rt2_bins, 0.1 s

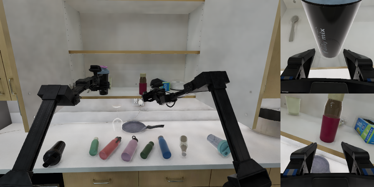R 672 -107 382, 96 28 2, 27 -94 22, 59. L 744 210 389, 90 -9 -43, -10 -100 0, 68. Camera -286 13 627, 96 -7 -25, -7 -100 0

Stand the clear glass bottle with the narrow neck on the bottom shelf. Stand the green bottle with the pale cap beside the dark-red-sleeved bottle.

0 126 125 122 114 131 128 37 122 129 129 128 128 128 0
